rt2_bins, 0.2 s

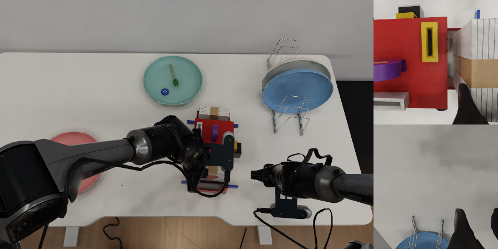R 219 -251 115, 33 -15 -93, 9 99 -13, 32. L 230 -54 151, 6 -27 -96, -99 8 -8, 28. Camera -2 1 854, 44 -2 -90, -1 -100 2

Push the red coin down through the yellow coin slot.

0 128 128 128 128 128 128 172 129 141 140 128 130 129 212
